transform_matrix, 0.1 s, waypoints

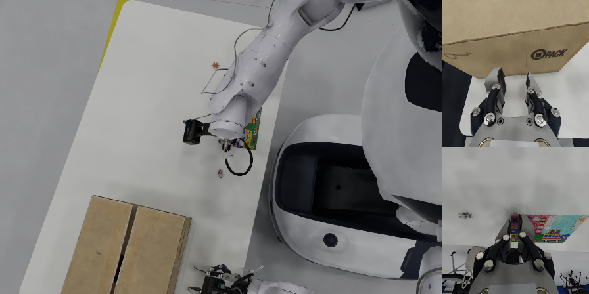R 330 -43 19, 0 2 -100, 1 -100 -2, 12. L 351 340 113, 92 -5 -38, -10 -99 -11, 41. Camera 310 204 968, 4 -23 -97, -99 -16 0
right matrix: 1.000 0.007 -0.004 0.330 0.008 -1.000 0.023 -0.043 -0.003 -0.023 -1.000 0.019; gripper: 0.012
left matrix: 0.372 -0.102 0.923 0.351 -0.139 -0.989 -0.054 0.340 0.918 -0.108 -0.382 0.113; gripper: 0.041

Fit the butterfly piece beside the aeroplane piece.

right matrix: 1.000 0.001 -0.010 0.327 0.001 -1.000 0.027 -0.041 -0.010 -0.027 -1.000 0.016; gripper: 0.009
left matrix: 0.375 -0.099 0.922 0.350 -0.136 -0.989 -0.051 0.340 0.917 -0.107 -0.384 0.114; gripper: 0.042
